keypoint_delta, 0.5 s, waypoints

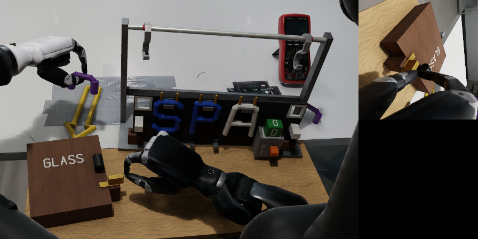R -33 633 495, -83 55 7, -52 -82 24, 0, tips -6 97 165, -5 126 173, -16 96 119, -34 97 119, -51 98 109. L -129 558 671, 57 80 16, 21 -33 92, 10, tips -13 100 168, -14 139 175, 1 103 122, 22 107 121, 38 110 118. Camera 719, 7 70 71, 99 -10 0

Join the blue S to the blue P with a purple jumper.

R499498500500499500500499500i500500500 L627421457497498503496497526t500500500
